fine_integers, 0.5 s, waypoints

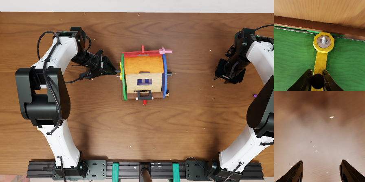R 364 -322 59, -5 2 -100, -44 -90 0, 42. L 386 133 88, -7 -73 -68, 99 6 -16, 13. Camera 63 34 786, 32 0 -95, 1 -100 0
36440,-32182,5907,-30495,7076,763,4234,38642,13314,8826,16579,18834,-8901,1251

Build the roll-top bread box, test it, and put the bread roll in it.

34977,-37683,7585,-29232,17490,-331,4264,38626,13315,8831,16596,18844,-8881,0
